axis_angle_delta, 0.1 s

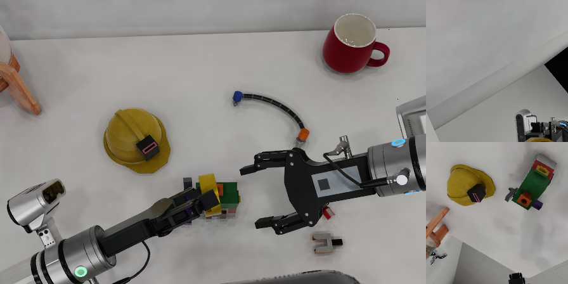R 275 -58 234, 9 86 -51, -88 -18 -45, 61. L 284 8 228, 28 -94 18, -53 0 85, 50. Camera 98 21 775, 43 -5 -90, -12 -99 0

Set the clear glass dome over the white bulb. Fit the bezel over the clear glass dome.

right position: -0.4 1.1 1.3; rotation: 0.99 -0.11 0.09 6.0; gripper: 6.2
left position: 0.1 0.1 -0.1; rotation: 0.91 -0.19 -0.37 0.2; gripper: 3.8
